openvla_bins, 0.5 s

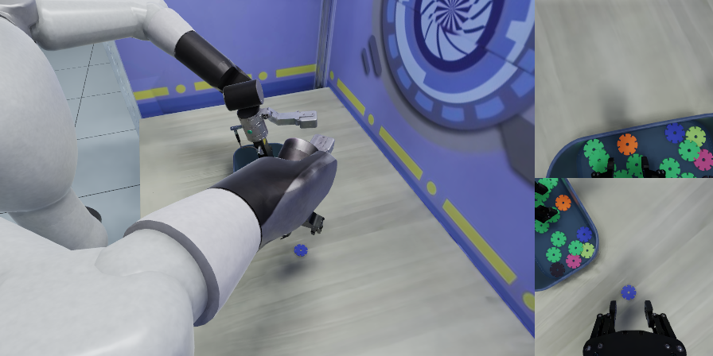R 78 102 706, 17 44 88, 90 29 -32, 41. L 14 -17 926, 28 69 67, -6 71 -70, 40. Camera 681, -2 -70 -71

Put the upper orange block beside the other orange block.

128 128 128 128 128 128 148 144 140 138 128 128 128 142
